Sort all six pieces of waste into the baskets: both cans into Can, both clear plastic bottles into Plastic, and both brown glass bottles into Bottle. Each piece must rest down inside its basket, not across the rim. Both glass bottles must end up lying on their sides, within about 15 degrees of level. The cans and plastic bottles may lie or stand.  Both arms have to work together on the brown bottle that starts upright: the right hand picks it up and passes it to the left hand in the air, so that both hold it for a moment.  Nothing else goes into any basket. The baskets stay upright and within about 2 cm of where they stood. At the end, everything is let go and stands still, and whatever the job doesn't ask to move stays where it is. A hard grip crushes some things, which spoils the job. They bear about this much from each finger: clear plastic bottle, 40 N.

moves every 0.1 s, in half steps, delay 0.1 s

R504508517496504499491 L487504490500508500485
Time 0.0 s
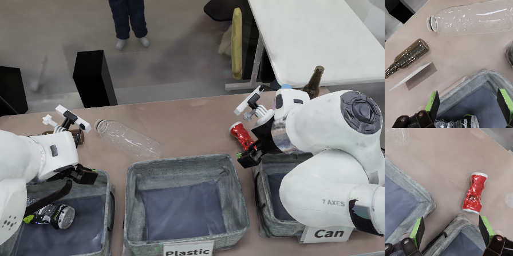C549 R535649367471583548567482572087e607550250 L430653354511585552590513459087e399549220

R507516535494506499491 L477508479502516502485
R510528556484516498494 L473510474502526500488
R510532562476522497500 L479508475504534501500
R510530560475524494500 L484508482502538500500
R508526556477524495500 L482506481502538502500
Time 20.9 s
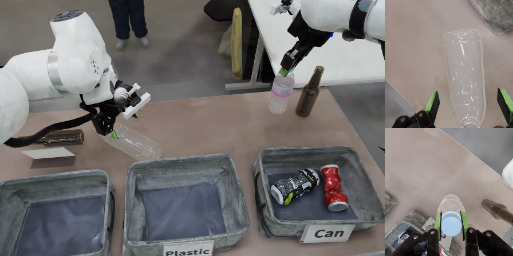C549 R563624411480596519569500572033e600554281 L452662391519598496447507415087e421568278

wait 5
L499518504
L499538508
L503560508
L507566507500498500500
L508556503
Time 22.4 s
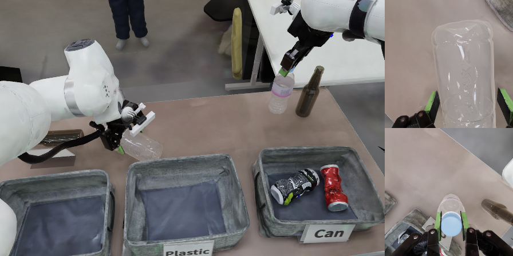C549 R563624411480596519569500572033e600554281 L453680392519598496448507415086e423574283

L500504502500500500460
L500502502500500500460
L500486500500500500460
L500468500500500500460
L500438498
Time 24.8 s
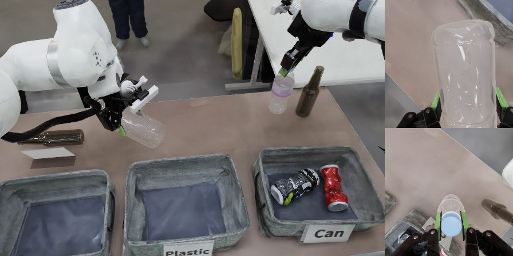C549 R563624411480596519569500572033e600554281 L458652387520598497448508415075e420565273

L545482454504488499490
L545486454506484499490
L543490453508482499490
L545490454508480499490
L547492452508480499490
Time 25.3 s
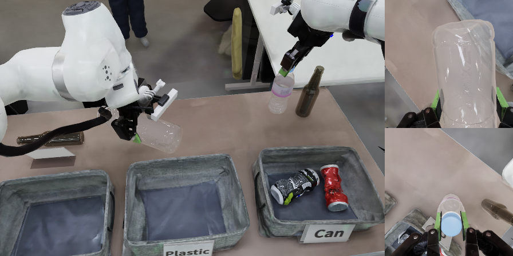C549 R563624411480596519569500572033e600554281 L472647375520598505462513408075e418558261

L543494453508482499490
L545494454508482499490
L545496452506480499490
L543498455506480499490
L540502457508482499490
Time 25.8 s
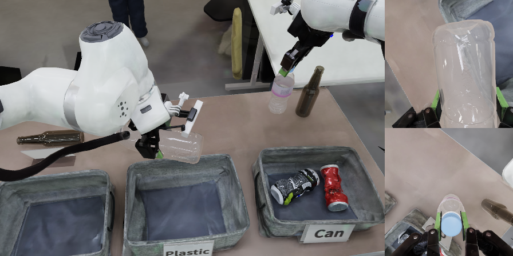C549 R563624411480596519569500572033e600554281 L484645363520597514479518404075e417553251

L538508461508484499490
L535514463506484499490
L531520468506484499490
L528526472506486499490
L526534473506486499490
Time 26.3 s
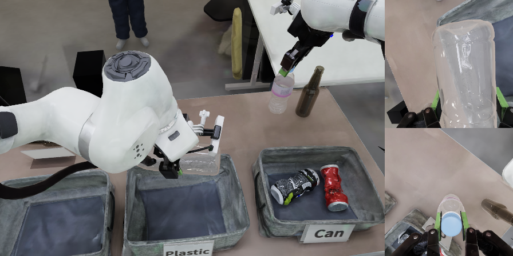C549 R563624411480596519569500572033e600554281 L493648355518596522492524403075e416552247

L521540477506484499490
L517550482506484499490
L516556484506484499490
L512558489506486499490
L509556493506488499490
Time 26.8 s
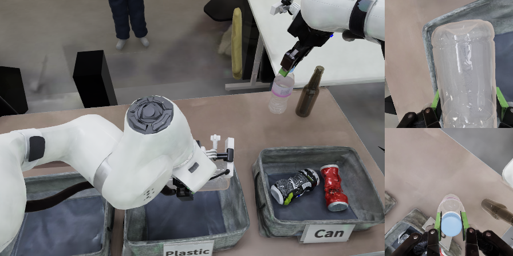C549 R563624411480596519569500572033e600554281 L498661349516594529506528404075e419553248

L505548497504492499490
L502540498504494501490
L500530500
L500526500
L500524500
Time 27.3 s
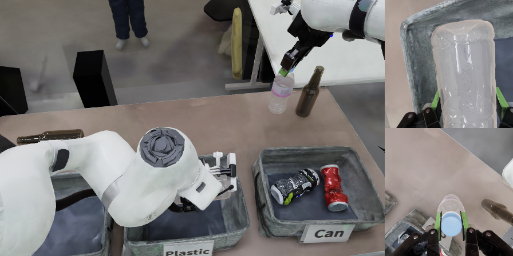C549 R563624411480596519569500572033e600554281 L499671348514594532511531406075e423555251

L498520500
L500516500
L498514500
L498514500
L498514500
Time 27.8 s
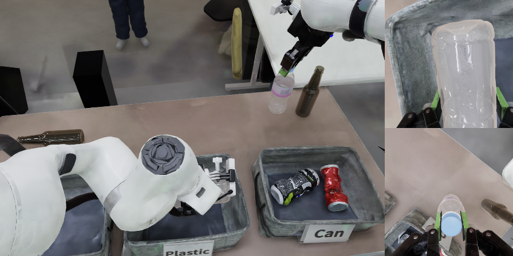C549 R563624411480596519569500572033e600554281 L499676348514594532511531406075e425556253

L500514502
L500514502
L500510502500500498514
L498510500500500500512
L498508498500500500512
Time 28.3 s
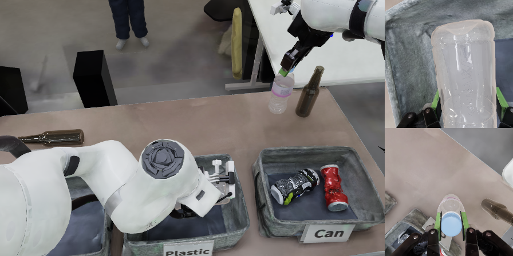C549 R563624411480596519569500572033e600554281 L499679348514593533512531406078e426557254

L498504500500500500505
hold
hold
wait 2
R497484495 L497478492
R493470493 L498458486
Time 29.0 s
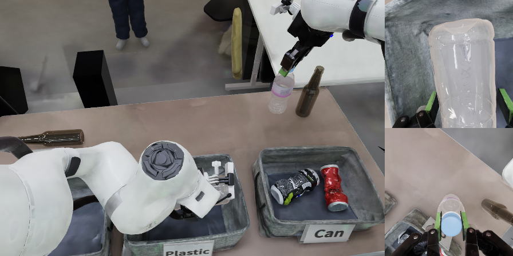C549 R563624411480596520569500572033e600554281 L499679348514593533512531406087e426557254

R483462479 L497436477
R476468470 L495434475
R481482477 L497454481
R476488468 L492458487
R466490457 L488454488496500499500
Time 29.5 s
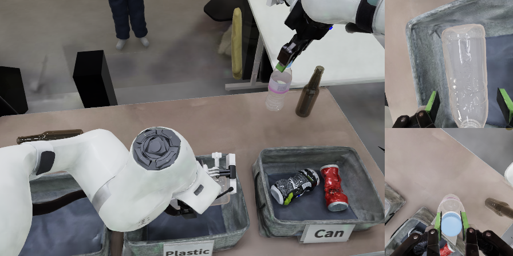C549 R558616406479596520569500572033e600552276 L498665344514593533512532406087e418552246

R451490443 L477444491
R455492443 L471444494496500499500
R461502448 L465462503494500499482
R457504450 L460470509494502499482
R455502447 L453476518494502499485
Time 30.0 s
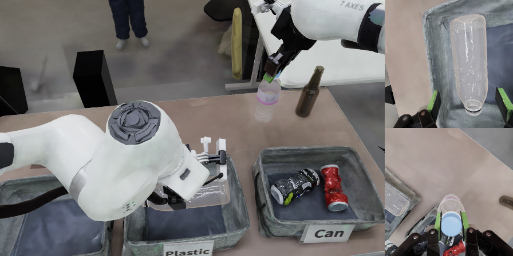C549 R545615391479596519569500572033e602551267 L490652344514595529512528405074e410550240

R457502448 L451482519494502499495
R457504448 L446492525492502499500
R455504447502502500490 L443496531492502499500
R457502450 L443500532492502499500
R457502448 L445504533492502499500
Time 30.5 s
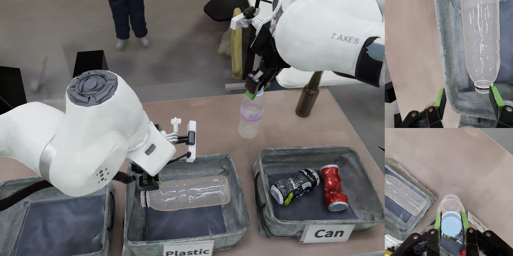C549 R534615379479596520570500572033e604550260 L476649350515596524511523403068e407549239

R457502448 L447506535492502499500
R457504450 L444506537492502497500
R457504450 L444504537492500497500
R457502450 L445504535492502499500
R455502447 L445506535492502499500
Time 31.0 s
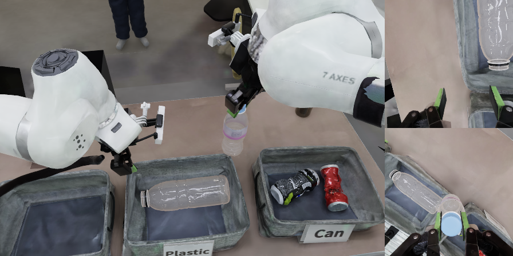C549 R521616364479596520570500572033e605550254 L459651360516597517510516402068e407550243

R457502448 L446506537492502499500
R457504450500502500490 L442506536492502499500
R457502450 L444504537492502499500
R455502449 L446504537492502497500
R457502448 L444506537492502499500
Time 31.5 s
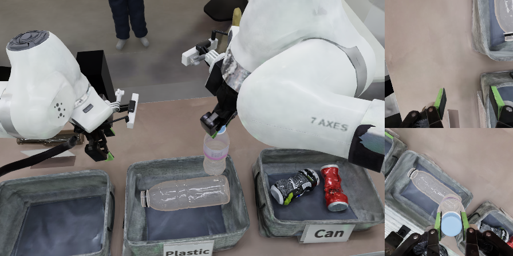C549 R509616350479596520570500571033e605550250 L444652369517598511510509401068e409552250

R457504450 L444506537492502499500
R457506450 L446504537492500499500
R456510452 L444504537492500497500
R458516452 L442504536492502499500
R463524459 L444504537492502499500
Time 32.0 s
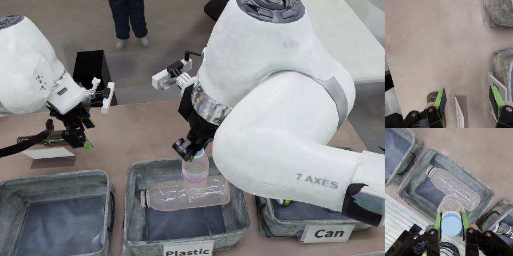C549 R499618337479596520570500571033e605550248 L429653377517598504509503400068e410555259

R465530463 L446504539492502499500
R468538469500502500490 L446504539492502497500
R472542472 L444504539492502497500
R479552479 L444504537494502497500
R482558481 L444506537494502499500
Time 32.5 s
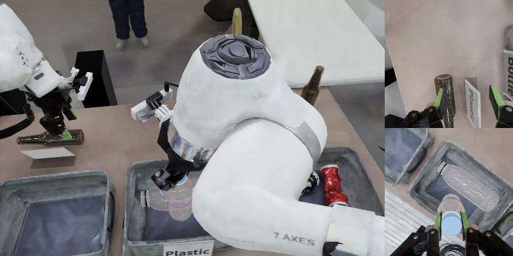C549 R491627328480596520571500571033e603550249 L414654386518598498508496400068e410561271

R487556490 L446512537494502499500
R489548494 L449514535494502499500
R494536499 L459516531
R496532499 L466516526
R498526500 L477516519498500498500
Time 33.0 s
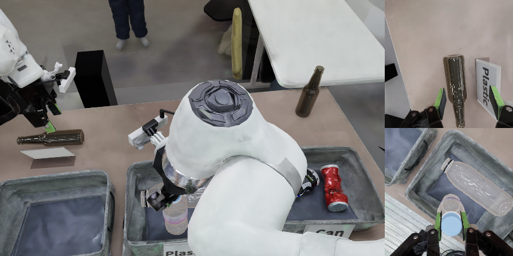C549 R489639325480596520571500571033e600550251 L400658394518598493508492401068e408569282

R498522500 L480518515
R498518502 L486518512
R498516502 L490516511
R500516502 L493514509
R500514502 L493514509
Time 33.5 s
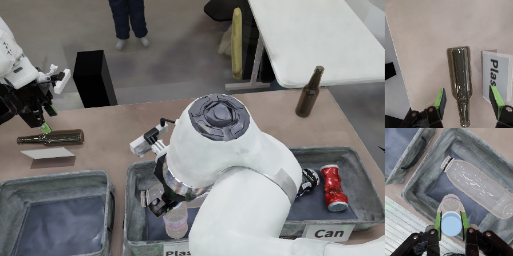C549 R489645325480596520571500571033e599550252 L395662397518598492508491401068e407573286

R500514502 L495514507
R498514502 L497514506
R498512502500502500530 L499514506
R498510502500502500530 L497514506
R500504502500500500530 L499508506
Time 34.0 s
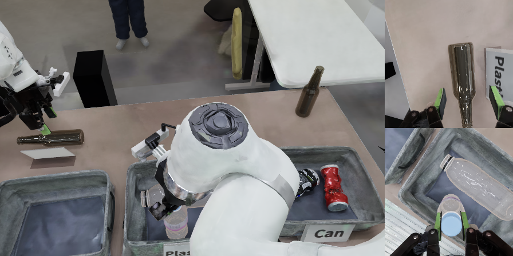C549 R489648325480596520571500570041e598550253 L394666397518598492508491401068e406574287

R500502502500500500522 L501504504
R500500502500500500513 L504500503
hold
hold
hold
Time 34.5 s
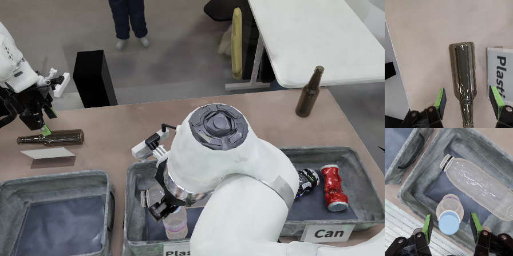C549 R489648325480596520571500570063e599550253 L394666398518598492508491401068e406575288

R500480500 L499518504
R500460498 L497534504
R507448495 L500552502
R511452495 L504556499
R522468513 L504548499
R534478529 L502540498
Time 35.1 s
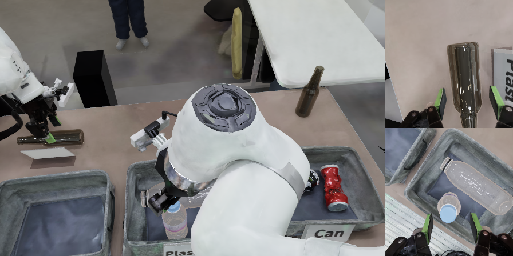C549 R490637326479596521571500570063e602550249 L394678397519598492508491401068e407577290

R547486543 L502526500
R549490543500502500500 L502520500
R551494543 L502512500500500500460
R551496543500504500500 L500510500500500500460
R550496545 L500504500500500500460
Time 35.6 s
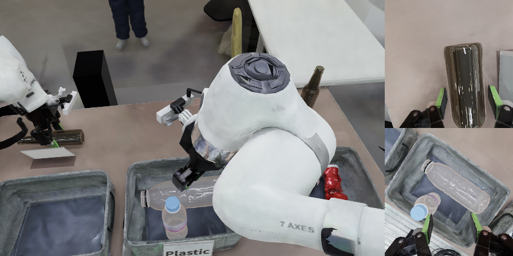C549 R502635337480596521572500569063e604550248 L394682397519598492508491401061e407579291

R548496545498504500500 L500502502500500500460
R548496545498506500500 L500500500500500500460
R550496545500506500500 L500500500500500500460
R548496545500506500500 L500482500500500500460
R550498545500506500500 L500462500
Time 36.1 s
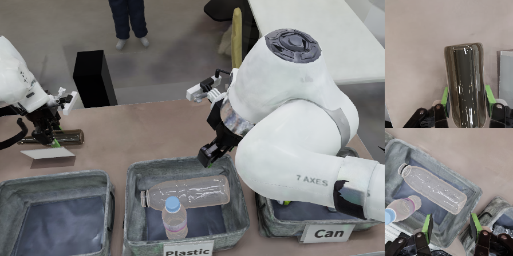C549 R516634351481596522576500565063e606550249 L394682397519598492508491401053e407578290

R548498545500506500500 L503434496
R546498545500506500500 L501424490
R528498528 L501450490
R528498530500502498500 L502458482
R537498537500504498500 L506454475
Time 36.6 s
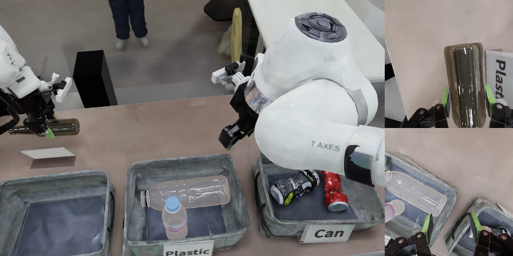C549 R525633359482595523579500561063e606550250 L395669396519598492507491401053e406573286

R553498552500508500500 L509442467
R551498552500506500500 L507448467
R544498546500506500500 L503476476
R546496549500506500500 L504486484
R548498549500506500500 L501490494
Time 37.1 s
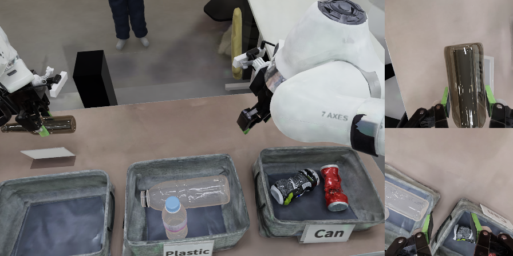C549 R538633372483595525583500556063e606550253 L397658389519598492507491401053e406567279

R548498549500506500500 L498494498
R546498547500506500500
R548498549500506500500
R548496549500506500500
R548498549500506500500
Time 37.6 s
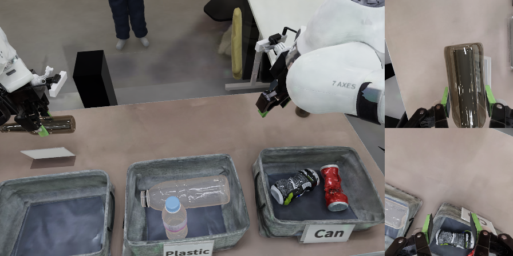C549 R551632384484595527586500551063e605550258 L397658389519598492508491401053e406566278

R548498549
R548498549500504500500
R546496549498506500500
R546496547498506500500
R546496547500506502500
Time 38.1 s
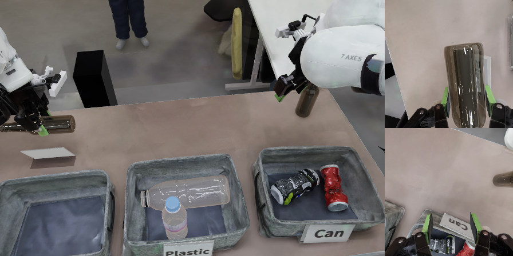C549 R563631397486595528589499546063e604550266 L397658389519598492508491401053e406566278

R548498549500506502500
R546498549500506500500
R545498551500506500500
R546496549500506500500
R548496547498504500500
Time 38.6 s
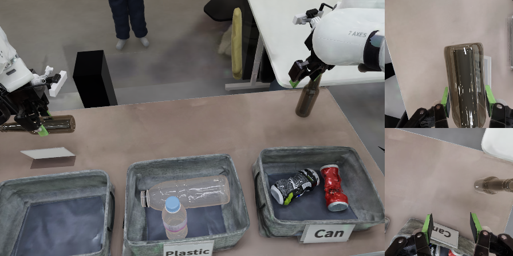C549 R576631410487595529591499541063e603552274 L397657389519598492508491401053e406566278

R544498545498504500500
R542498546
R537500537
R530500532500502502500
R523500525
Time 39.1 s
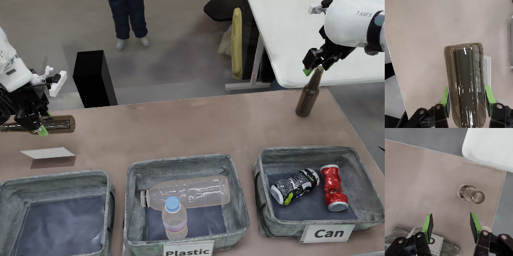C549 R588630421488595530593500538063e603554283 L397657389519598492508491401053e406566278

R519500523
R516502518
R514502516
R512502512
R511500510
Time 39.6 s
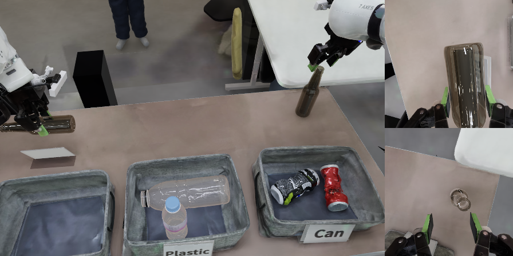C549 R592631426488595530593500537063e602556287 L397657389519598492508491401053e406566278

R509502509
R507502511
R509504511
R509502509
R505502505
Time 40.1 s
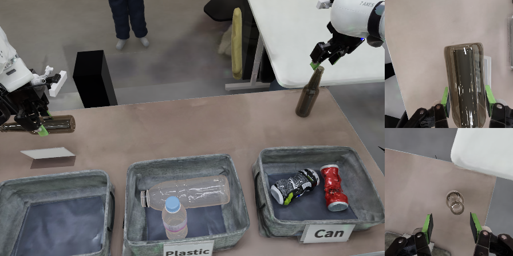C549 R595631428488595530593500537063e602557290 L397657389519598492508491401053e406566278

hold
hold
hold
R503512508 L503488492
R508522517 L506474483
R507540519 L518470460504500501490
